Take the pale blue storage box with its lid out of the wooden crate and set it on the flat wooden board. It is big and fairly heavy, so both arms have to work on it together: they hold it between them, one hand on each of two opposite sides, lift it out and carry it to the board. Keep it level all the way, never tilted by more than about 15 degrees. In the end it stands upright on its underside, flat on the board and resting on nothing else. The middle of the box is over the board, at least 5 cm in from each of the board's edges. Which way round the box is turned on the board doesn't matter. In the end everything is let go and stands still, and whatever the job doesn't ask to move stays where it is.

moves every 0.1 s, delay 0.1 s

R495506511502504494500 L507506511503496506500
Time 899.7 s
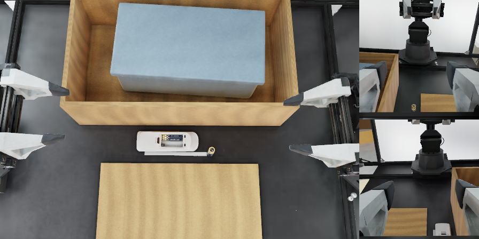C575 R538624284400495496496502600063 L458621288600496502502495400064

R489512523505509489500 L514512522505492512500
R484519543508514479500 L521518542509487522500
R483522555509517473500 L524522554511485528500
R489525562508517470500 L520526561510487532500
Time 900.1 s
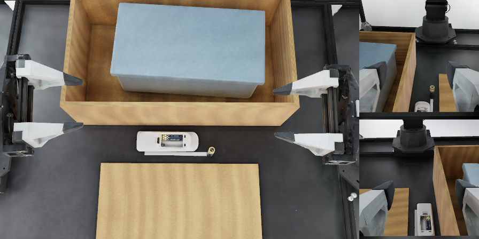C575 R535632293401514507506495600063 L462628297598516512512503401064

R495526561506514469500 L515528561508490533500
R503525556502510469500 L507526557503494532500
R508524552497508470500 L502525553498496530500
R514520546494506473500 L497523549495499528500
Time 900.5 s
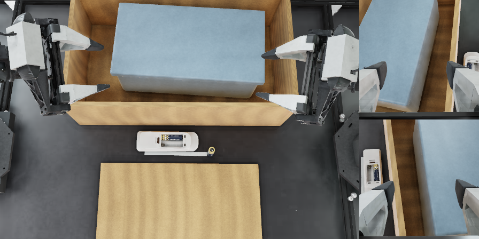C575 R535646316421556525517482597063 L466643320578558525517519403064

R517517542492503474500 L494521545494502527500
R521513537490500477500 L489517542491506523500
R524511534488498479500 L486513539489508520500
R522505526487497484500 L485507534488508515500
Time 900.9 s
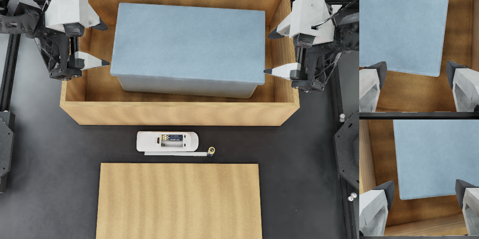C575 R543654329444581517512488599063 L462653334555582513505512401064

R520500521488496488500 L487503527488508511500
R514496514491496494500 L491498519491507506500
R511495510492497496500 L493495514493505502500
R505493506496499499500 L498491508497503499500
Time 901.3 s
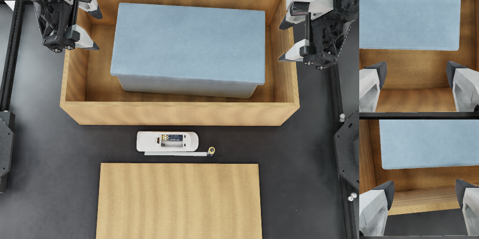C575 R549656334454589504508500600063 L458656341545589498496500400064

R501492503 L501489504
R498491501 L503489502
R497492501 L503489502
R497491501501499502500 L502489502
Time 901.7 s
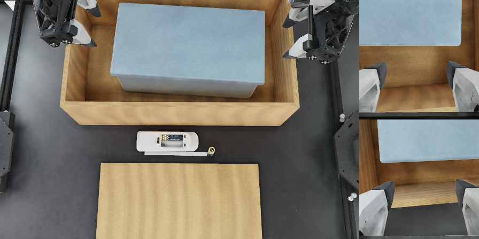C575 R550657335456590501508503600063 L457657342545589495495497400064

R497492501 L503489501502501498500
R498494501 L502491501
R499496501 L500493501
R499497500 L500494501
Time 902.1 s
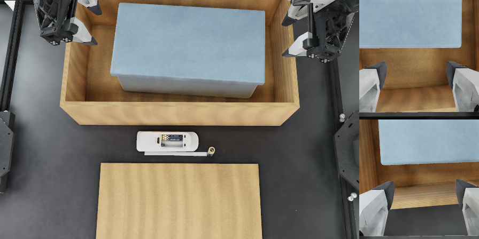C575 R550655336455589501507503600063 L457655343545589495494497400063

L500496500
R500498500
R500498501
hold
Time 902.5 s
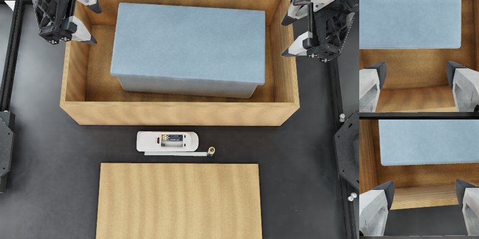C575 R549655336455589501507502600063 L458654343546589496494498400063

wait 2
R500511505500500494500 L497512505500500499500
R499524511499499487500 L493524510499501498500
R497534513498499483500 L490536513498499498500
R497538513499499482500 L490542513497498499500
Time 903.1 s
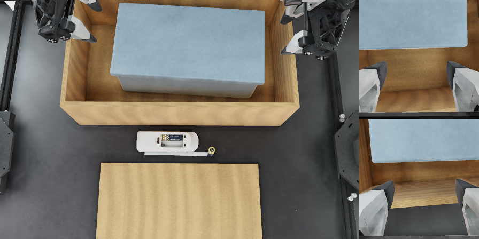C575 R550659339462593501507502600063 L457657345549587497493501400063

R498535508499499487500 L493540507497498499500
R499531505500499493500 L495537502497499500500
R499525502 L497532498
R501525499 L498530496497499502500
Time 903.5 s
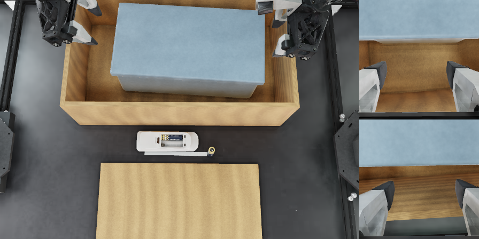C575 R548670342474597501506501600063 L455668349551586497493501400063

R501525496 L500528497497499502500
R500524496 L503527496
R498522495 L503521495
R497521495 L503515494
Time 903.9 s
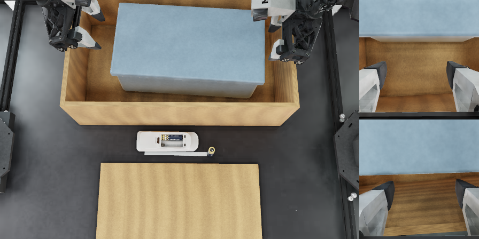C575 R548675343474597501507500600063 L455674350550586498495500400063

R497517495 L502513492
R498515495 L501512493
R497511494 L501513493
R496509494 L501513493
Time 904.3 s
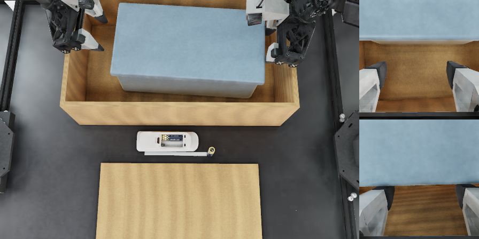C575 R547679343475597501507500600063 L456675350551586498495500400063

R494507494499499501500 L501513493
R492505495499500503500 L501512493
R491504496499500506500 L502513493
R491505495499500508500 L503514493
